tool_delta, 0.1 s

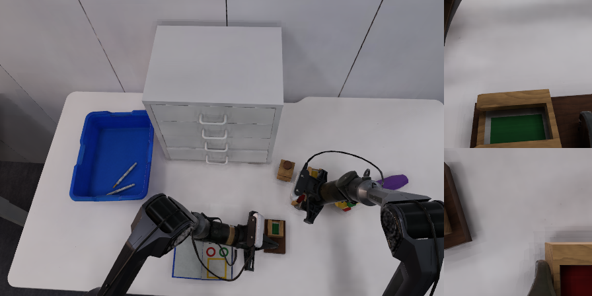R 206 981 330, -39 91 16, 38 -1 92, 46. L 111 986 194, 89 43 -10, -12 1 -99, 0. Camera 1014, -3 89 46, 100 4 0

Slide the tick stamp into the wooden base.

R528488486505501490455 L475509499498491496500
